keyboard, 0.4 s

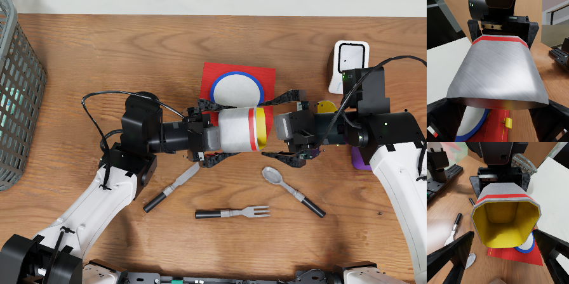R 100 634 259, -87 46 16, -6 -43 90, 91. L 31 653 268, 97 17 18, 10 39 -92, 83. Camera 893, -1 94 35, 100 1 0

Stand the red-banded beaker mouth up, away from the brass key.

R> a7 r1 w5 i1 L> w1 x41
